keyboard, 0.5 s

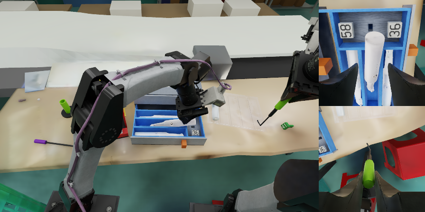R 350 315 300, 14 87 47, 96 0 -29, 17. L 114 512 373, 38 92 -1, -2 0 -100, 47. Camera 628, 2 77 64, 100 -2 0

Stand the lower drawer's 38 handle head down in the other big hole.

R> x17 L> d3 f3 j1
